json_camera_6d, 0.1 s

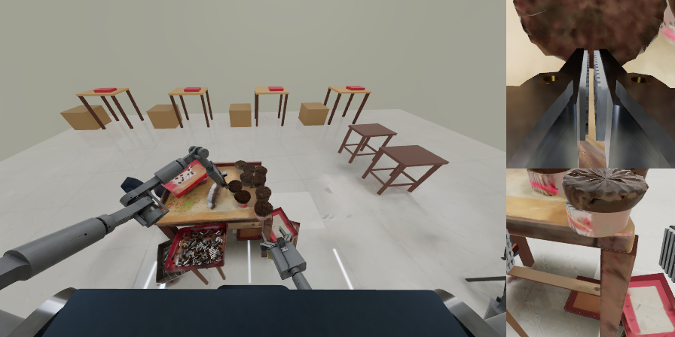R 85 296 668, -29 -30 91, 95 -20 24, 81. L -165 113 892, 34 60 72, 39 61 -69, 3. Base. Camera 745, 0 -75 -66
{"right": {"position": [0.085, 0.296, 0.668], "rotation": [-0.112, -0.932, -0.345, 0.950, -0.203, 0.239], "gripper": 0.081}, "left": {"position": [-0.165, 0.113, 0.892], "rotation": [0.858, -0.513, 0.026, 0.385, 0.609, -0.693], "gripper": 0.003}, "base": [0.000, 0.000, 0.000]}

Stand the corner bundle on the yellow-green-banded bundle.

{"right": {"position": [0.082, 0.304, 0.678], "rotation": [-0.099, -0.940, -0.326, 0.958, -0.179, 0.226], "gripper": 0.081}, "left": {"position": [-0.165, 0.113, 0.893], "rotation": [0.858, -0.514, 0.024, 0.385, 0.610, -0.693], "gripper": 0.003}, "base": [0.000, 0.000, 0.000]}
